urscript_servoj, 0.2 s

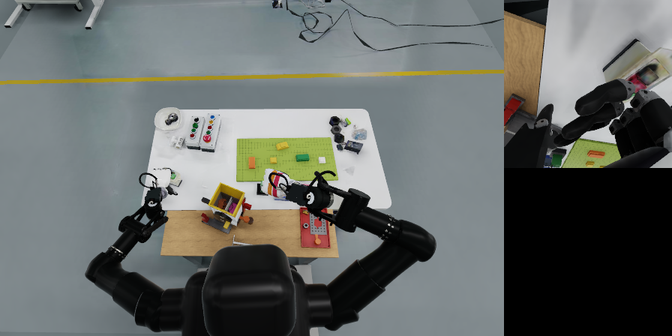R joints 115 -52 0 111 -100 38 15, 360 -113 335, -5 -14 -99, 32 94 -15, 41, tips -72 107 181, -80 176 201, -69 120 145, -87 120 134, -108 124 126. L joints -36 47 -40 -89 102 -16 36, 485 328 106, 11 -33 -94, 95 32 0, 92, tips -2 116 175, -4 227 176, 17 143 132, 32 153 122, 53 161 116. Camera 17 -17 1193, 45 -1 -89, -1 -100 0
servoj([2.0124, -0.9122, -0.0049, 1.9414, -1.7408, 0.6709, 0.2670]) # right
rq_move(143) # right
set_thumb([-0.072, 0.107, 0.181]) # right
set_index([-0.080, 0.176, 0.201]) # right
set_middle([-0.069, 0.120, 0.145]) # right
set_ring([-0.087, 0.120, 0.134]) # right
set_little([-0.108, 0.124, 0.126]) # right
servoj([-0.6298, 0.8226, -0.6969, -1.5567, 1.7790, -0.2727, 0.6297]) # left
rq_move(6) # left
set_thumb([-0.002, 0.116, 0.175]) # left
set_index([-0.004, 0.227, 0.176]) # left
set_middle([0.017, 0.143, 0.132]) # left
set_ring([0.032, 0.153, 0.122]) # left
set_little([0.053, 0.161, 0.116]) # left

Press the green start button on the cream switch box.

servoj([2.0178, -0.9246, -0.0061, 1.9431, -1.7433, 0.6764, 0.2748]) # right
rq_move(128) # right
set_thumb([-0.072, 0.108, 0.181]) # right
rq_move(0) # left
set_index([-0.004, 0.226, 0.176]) # left
